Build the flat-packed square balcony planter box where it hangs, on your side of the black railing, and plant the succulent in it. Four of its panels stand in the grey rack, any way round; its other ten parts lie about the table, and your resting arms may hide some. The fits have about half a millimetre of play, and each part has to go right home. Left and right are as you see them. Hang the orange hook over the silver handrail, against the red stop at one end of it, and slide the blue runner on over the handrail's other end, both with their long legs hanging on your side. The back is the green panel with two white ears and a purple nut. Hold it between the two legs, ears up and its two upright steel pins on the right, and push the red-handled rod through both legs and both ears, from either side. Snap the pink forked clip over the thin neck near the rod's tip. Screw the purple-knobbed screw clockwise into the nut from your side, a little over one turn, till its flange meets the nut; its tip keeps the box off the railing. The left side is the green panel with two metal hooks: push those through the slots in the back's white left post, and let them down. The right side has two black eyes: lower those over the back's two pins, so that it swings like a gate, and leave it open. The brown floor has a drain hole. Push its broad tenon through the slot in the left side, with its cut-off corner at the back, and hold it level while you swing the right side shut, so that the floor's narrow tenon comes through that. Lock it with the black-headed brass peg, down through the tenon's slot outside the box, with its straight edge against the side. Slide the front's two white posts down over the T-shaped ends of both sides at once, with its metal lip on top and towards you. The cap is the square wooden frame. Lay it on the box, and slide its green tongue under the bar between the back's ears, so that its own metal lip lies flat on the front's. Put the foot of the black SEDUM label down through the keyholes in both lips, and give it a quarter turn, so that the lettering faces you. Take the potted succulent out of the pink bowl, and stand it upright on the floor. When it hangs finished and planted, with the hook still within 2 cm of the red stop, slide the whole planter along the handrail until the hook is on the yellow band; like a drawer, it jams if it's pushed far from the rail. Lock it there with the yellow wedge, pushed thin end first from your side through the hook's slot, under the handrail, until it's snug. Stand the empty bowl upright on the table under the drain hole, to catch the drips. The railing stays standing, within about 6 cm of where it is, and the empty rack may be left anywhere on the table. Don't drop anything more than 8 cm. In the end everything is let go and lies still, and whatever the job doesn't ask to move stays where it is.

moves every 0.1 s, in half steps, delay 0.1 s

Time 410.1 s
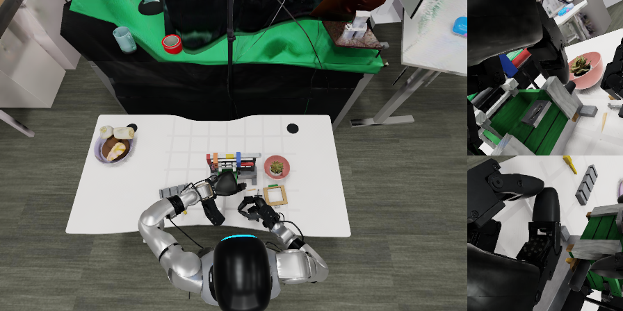C564 R499740302402509484484505599000e563718256 L493729325497597524400498494094e436686286

L500498500500500500505
hold
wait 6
L501490498
L501480496
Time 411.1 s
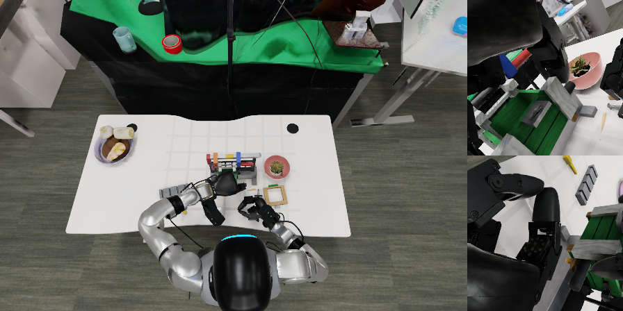C564 R499740302402509484484505599000e563718256 L493729325497597524400498495095e436686286

L505462491501502498500
L509448492
L518446500505506497477
L523450506508508496477
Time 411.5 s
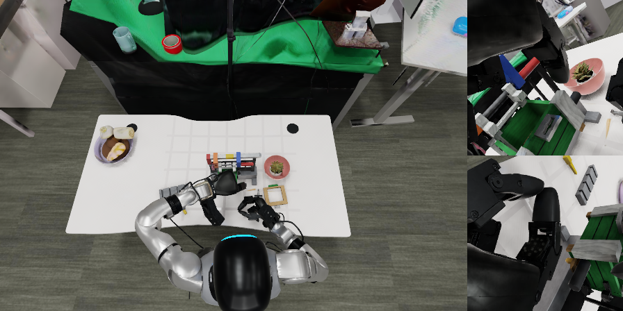C564 R499740302402509484484505599000e563718256 L493722324496596526400497496094e435683286

L519464518509508502460
L511476525509506508467
L499494526507502514460
L488506527504496514472
